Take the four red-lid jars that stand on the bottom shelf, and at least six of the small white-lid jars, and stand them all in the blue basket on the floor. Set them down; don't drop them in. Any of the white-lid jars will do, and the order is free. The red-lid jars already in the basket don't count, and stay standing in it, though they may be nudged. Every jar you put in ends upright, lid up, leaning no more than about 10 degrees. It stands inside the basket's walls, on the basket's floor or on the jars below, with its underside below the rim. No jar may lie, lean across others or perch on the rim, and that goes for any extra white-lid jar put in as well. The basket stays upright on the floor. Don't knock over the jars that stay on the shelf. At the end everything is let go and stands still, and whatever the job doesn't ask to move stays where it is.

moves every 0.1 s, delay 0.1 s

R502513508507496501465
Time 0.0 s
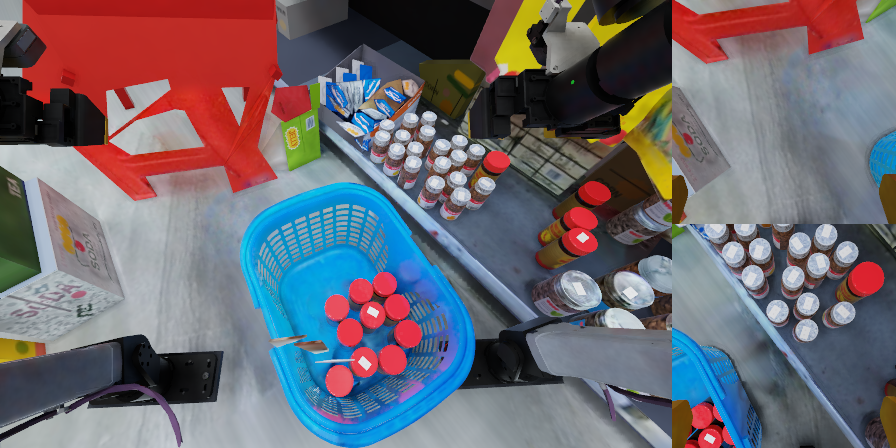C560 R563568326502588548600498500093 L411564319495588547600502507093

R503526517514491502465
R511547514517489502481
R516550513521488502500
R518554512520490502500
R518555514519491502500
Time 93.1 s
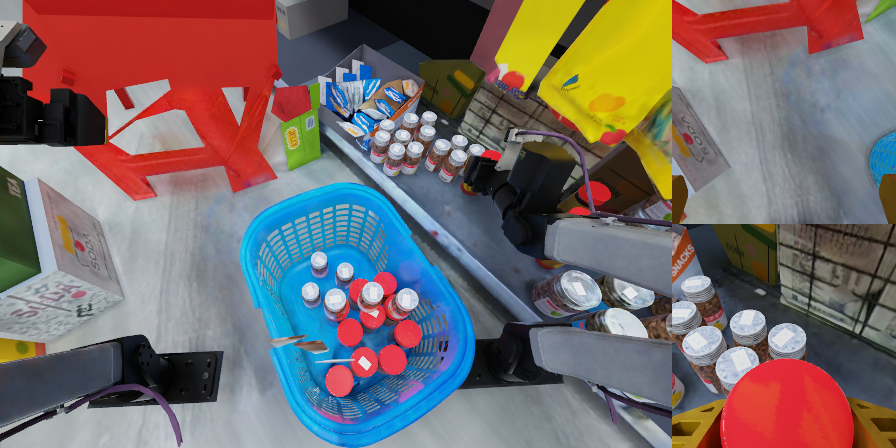C560 R582610350517538591598501481051 L411564319495588547600502507093

R459510466495479499490
R469519477496483498490
R478526485496488498490
R489536489493492498490
R494536492493495498490
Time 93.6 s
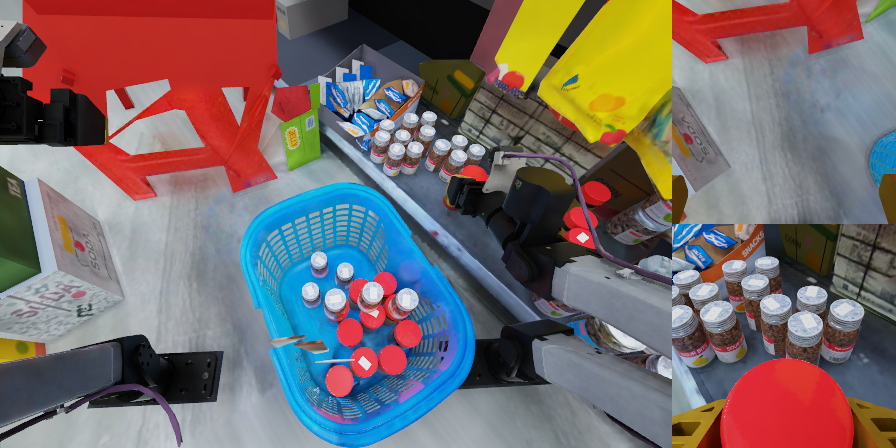C560 R572613341502538592600502497051 L411564319495588547600502507093

R496525496495496498490
R496515498497496498490
R496506500499496498490
R496505500499496498490
R496508499498496498490
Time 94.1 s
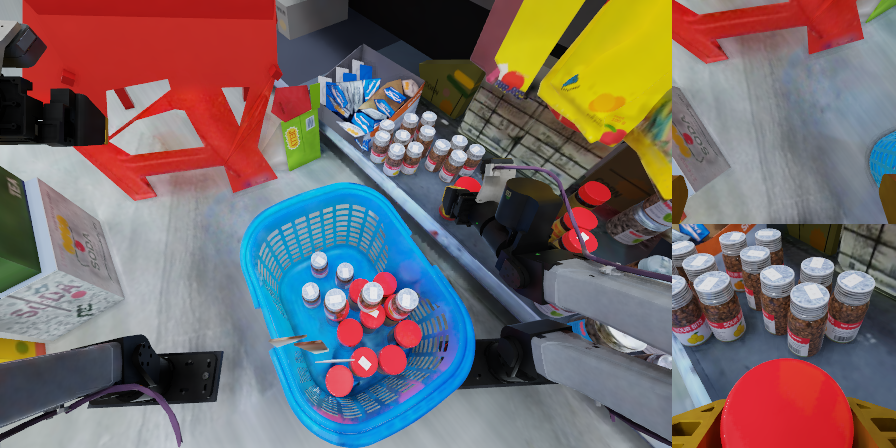C560 R572618341501540592600501498051 L411564319495588547600502507093

R496509499497496498490
R497509498497497499490
R498507498497498499490
R499504498
R500503499
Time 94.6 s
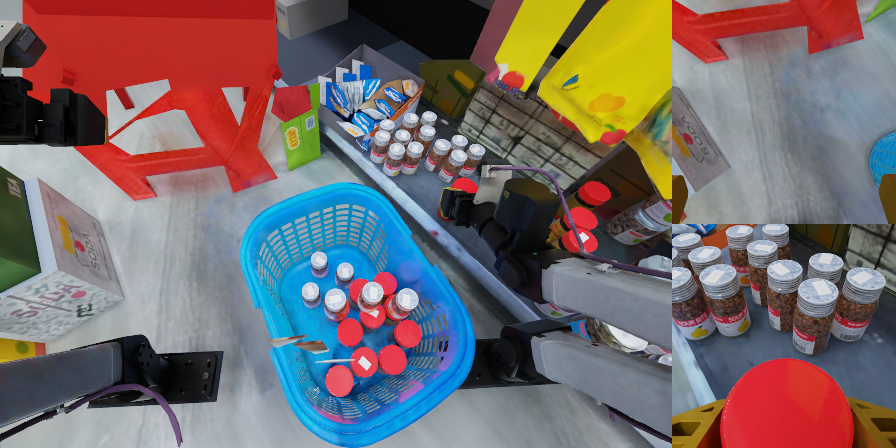C560 R570619340499542591600500501051 L411564319495588547600502507093

R500503499
R501503499
R501503499
R501502499
R501502499
R501502499
R501502499
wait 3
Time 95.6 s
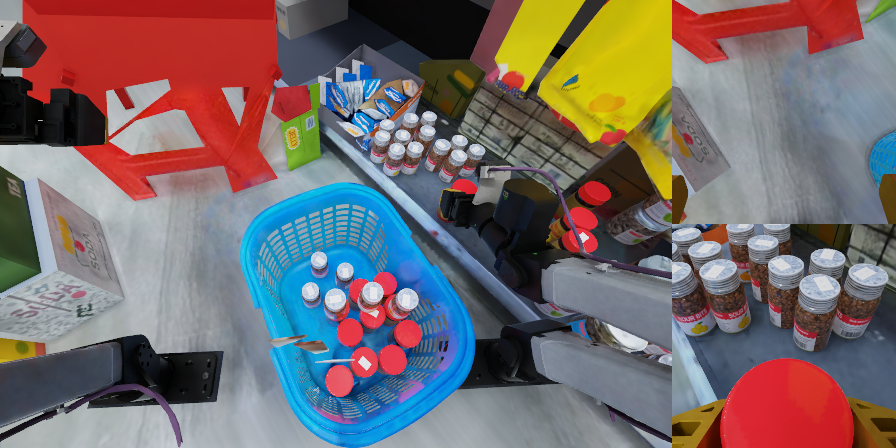C560 R570620340499543590600500501051 L411564319495588547600502507093

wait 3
R500500501
R499501501502500501490
R500502501501500501529
R500502501501500501529
R500505498499500500525
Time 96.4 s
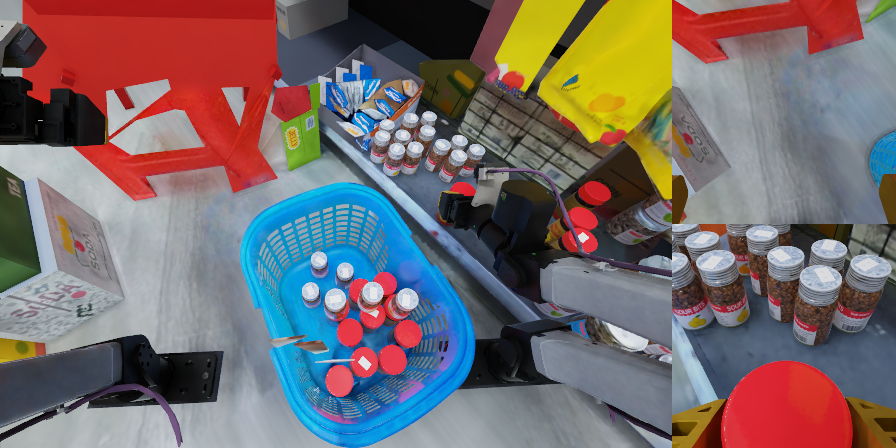C560 R570620340499543590600500501078 L411564319495588547600502507093

R499515493494500500500
R500522487484500499500
R502526483475500498500
R502521484471500498500
R501510487472500499500
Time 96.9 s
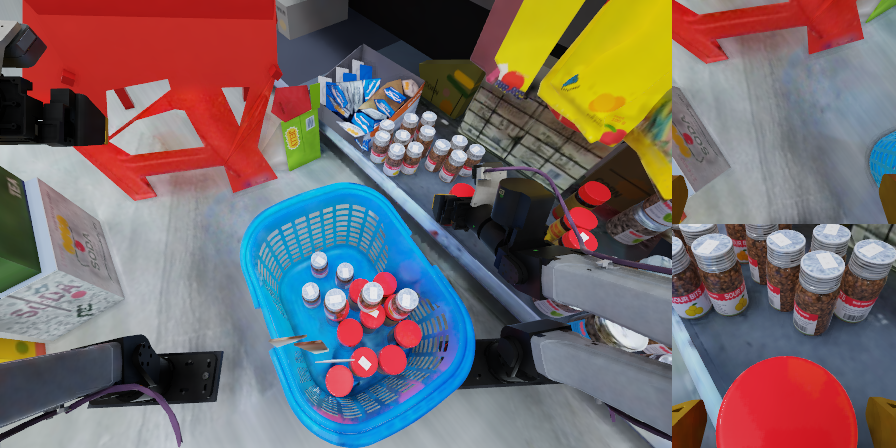C560 R570623339499553585600498502078 L411564319495588547600502507093

R501509486472500500500
R502512483470501500500
R503516481469501500500
R503519480467502500500
R503520478467502499500
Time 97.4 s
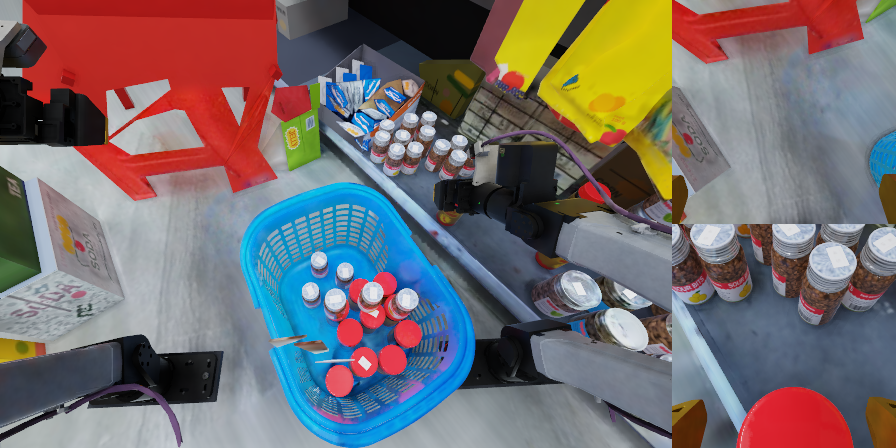C560 R569619340499571570600498504078 L411564319495588547600502507093

R503518477467502499500
R504517477467502499500
R504516476467502499500
R505515477468502499500
R504514477469502500500
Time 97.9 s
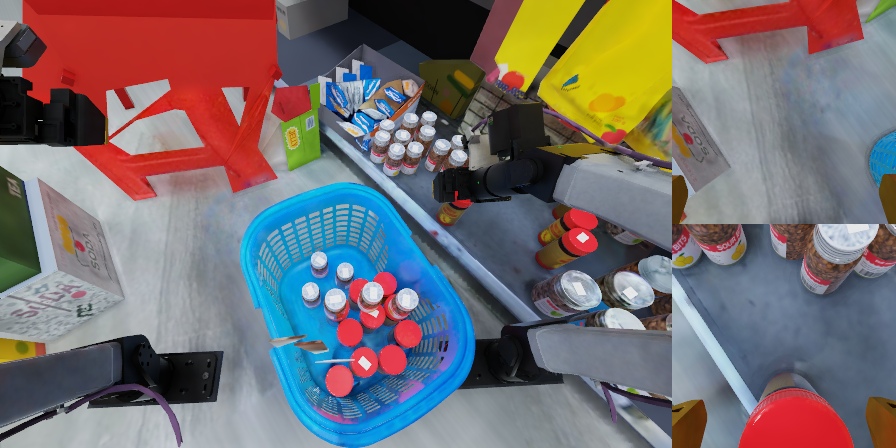C560 R569621340500588548600497505078 L411564319495588547600502507093

R504512482474502500500
R503510486478502500500
R503509484483502500500
R503509482486502500500
R503509480488502499500
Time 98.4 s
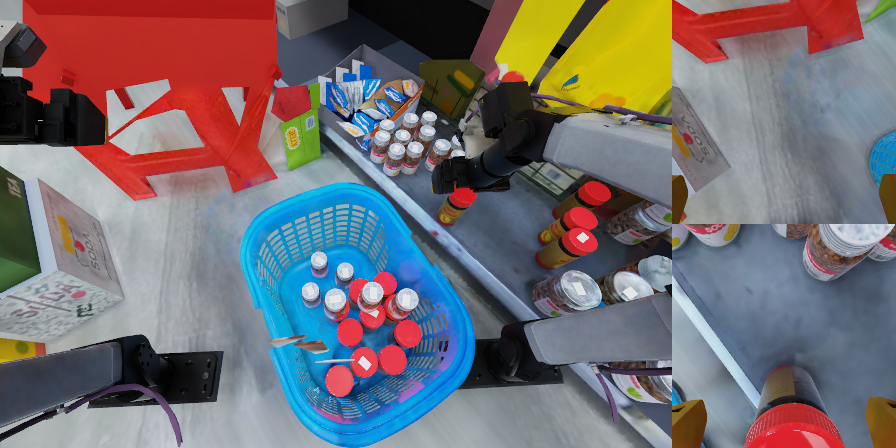C560 R569621342501594535600498504078 L411564319495588547600502507093

R503508481489502499500
R503508483489502499500
R503508483490502500500
R503507485491502500500
R503506487493501500500
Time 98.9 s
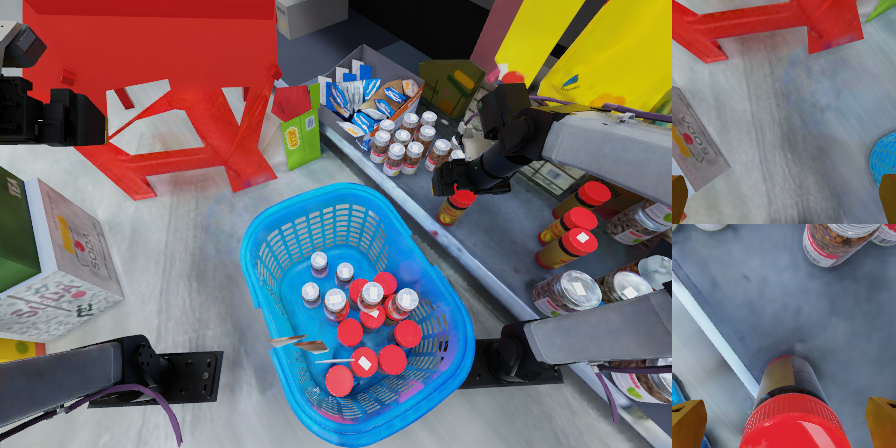C560 R570622339501595531600498504078 L411564319495588547600502507093

R502504490494501500500
R501502494497500500500
R500500497
hold
hold
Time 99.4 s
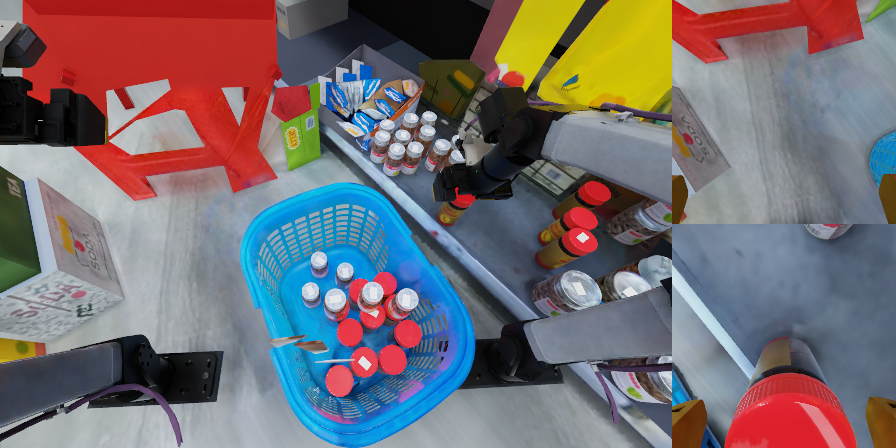C560 R570623337502597526600498503078 L411564319495588547600502507093

hold
hold
R500499501500500500460
R500499501500500500460
R500499501500500500460
R500499501501500500460
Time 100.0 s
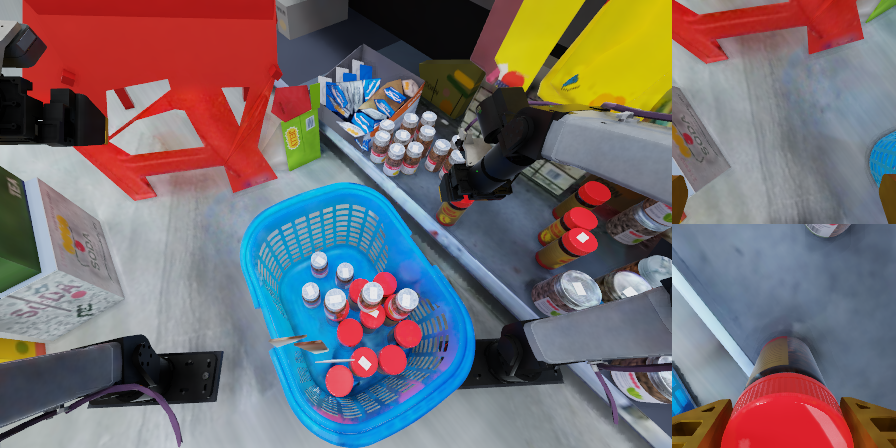C560 R570623337501597526600498503050 L411564319495588547600502507093

R500499499500500500460
R500500498499500500460
R500492496
R500485495498500499490
R500477500500500500490
R499472506503500500490
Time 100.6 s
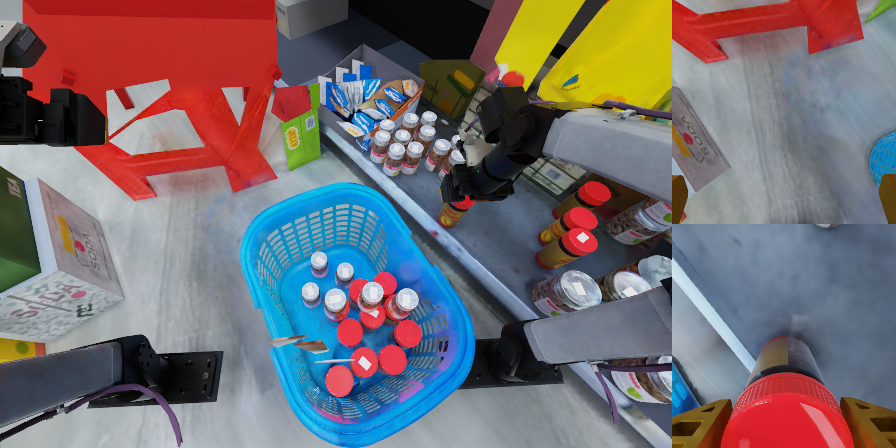C560 R570621335502597523600497503050 L411564319495588547600502507093

R499478506504500500490
R499485503503500500490
R500491500
R500491501
R499491503503500500490
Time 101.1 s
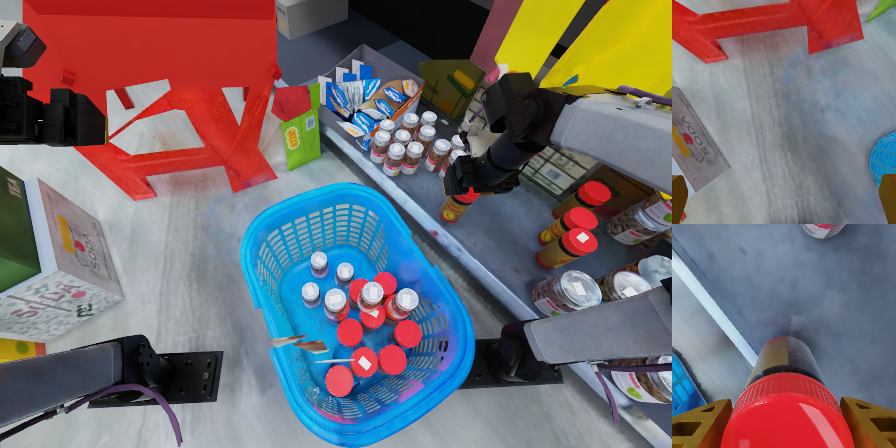C560 R570618336502597523600497503051 L411564319495588547600502507093

R499491504504500500490
R499491504504500500490
R499493503503500500490
R500493503503500500490
R500495502
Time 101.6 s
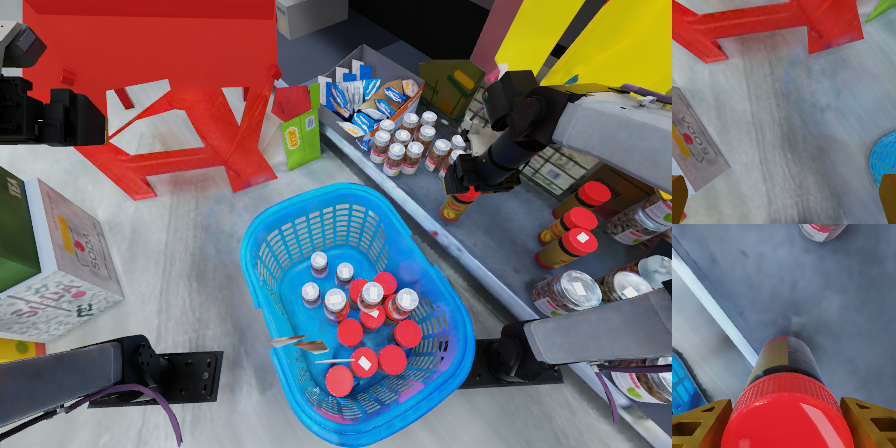C560 R570617337502597525600498503051 L411564319495588547600502507093

R500498501
hold
hold
hold
R498490487497499499490
R495478473494499499490
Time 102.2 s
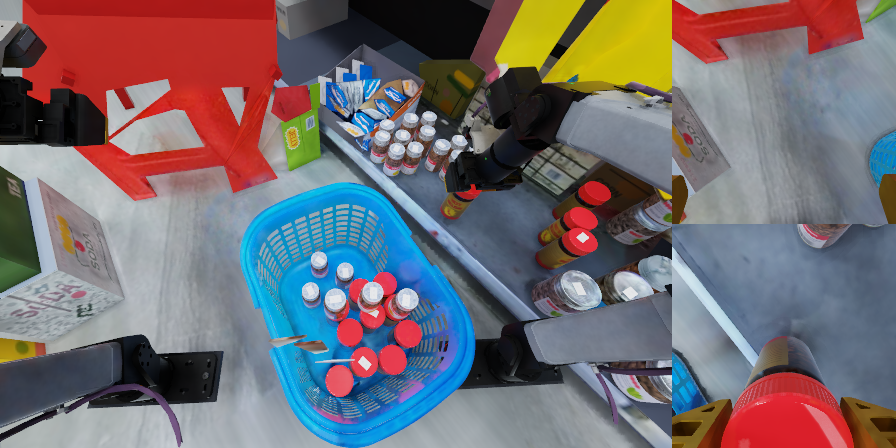C560 R570616336502597525600498503051 L411564319495588547600502507093

R487464455494496499490
R478455442494494499490
R473455433495492498490
R474458431494493497490
R475466433495495496490
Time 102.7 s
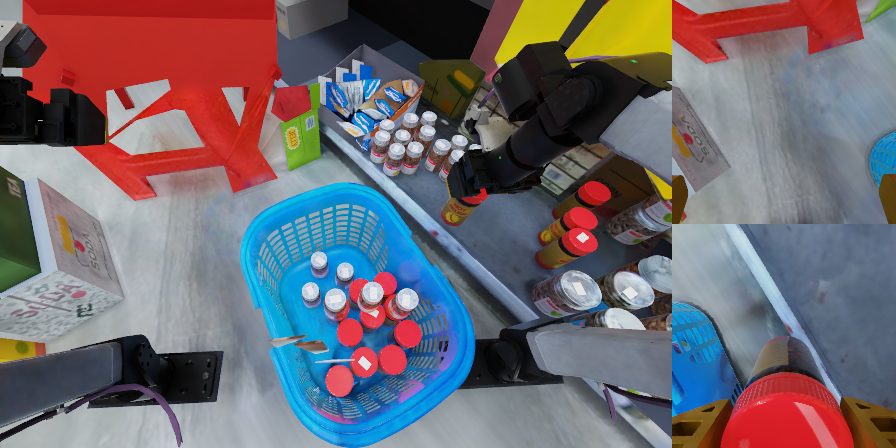C560 R560597319497596527599499514051 L411564319495588547600502507093

R475471437495497496490
R472482439497498497490
R469489441498499497490
R468500441499500497490
R469507443500501498490
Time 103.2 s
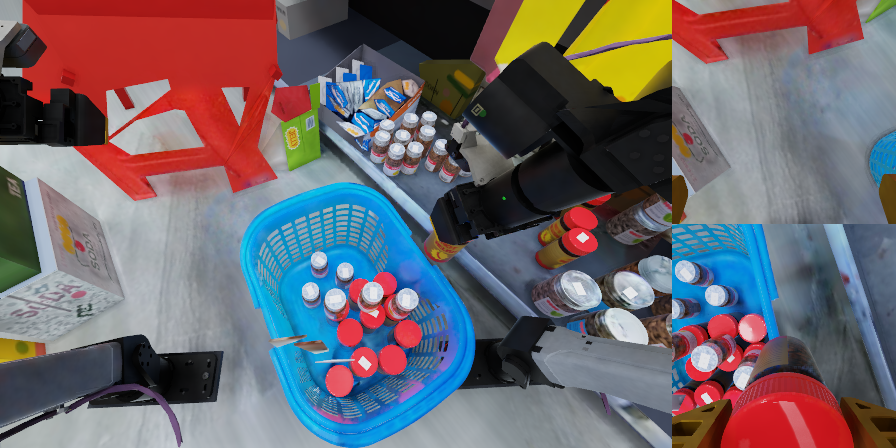C560 R542587293491596526596501529051 L411564319495588547600502507093

R474517443500502499490
R479526443500502499490
R486538448500500498490
R487544456502499499490
R489553473503499500490
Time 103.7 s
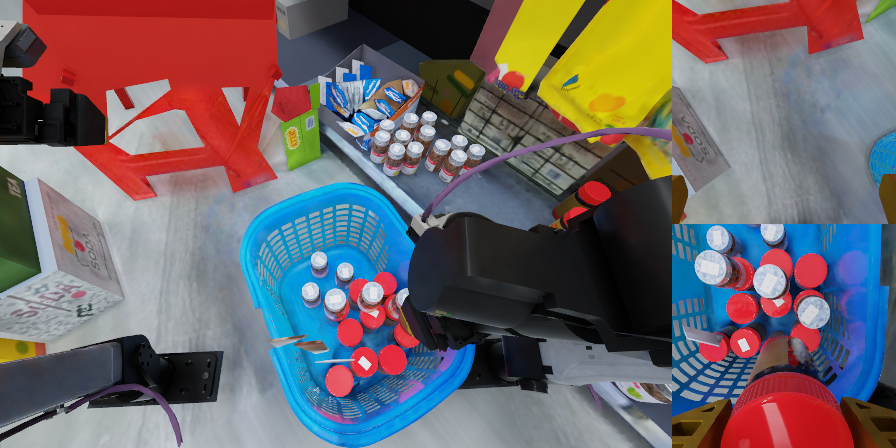C560 R533595267487597522591503542051 L411564319495588547600502507093

R490558485504498501490
R493557497504499501490
R495552502504499500490
R496542504504500500490
R498537505504500500490
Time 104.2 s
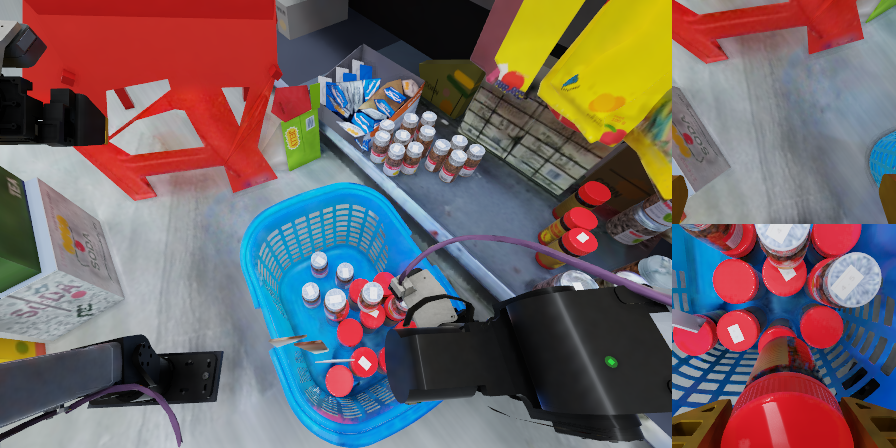C560 R532615262488597521590502544051 L411564319495588547600502507093

R502531505504500498490
R507529505504499496490
R507521505504499496490
R506515505504499496490
R505511505504499496490
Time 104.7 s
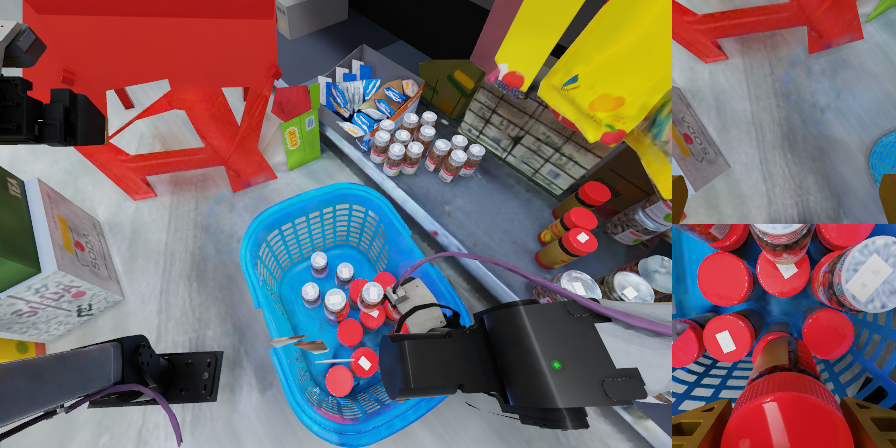C560 R532622262487597521590502544051 L411564319495588547600502507093

R505510505504499496490
R507510505504499495490
R507510505504499495490
R507509504504499495490
R505507503503500496490
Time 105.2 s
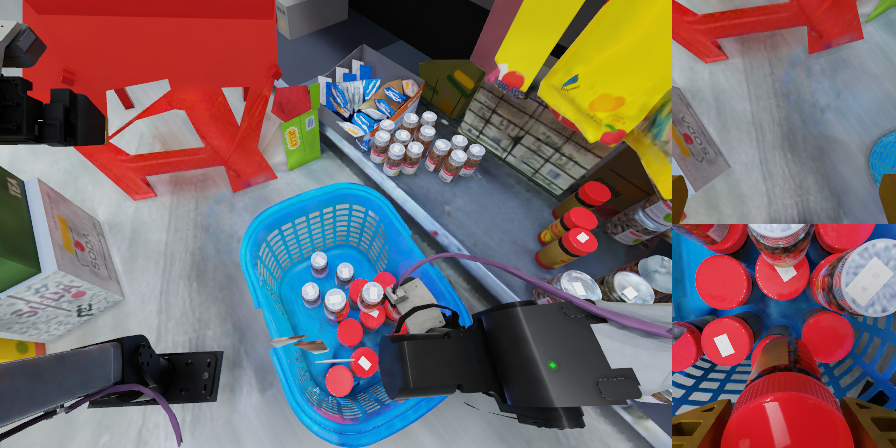C560 R533623263489597523590500544051 L411564319495588547600502507093

R503504502502500497490
R502502501
hold
hold
hold
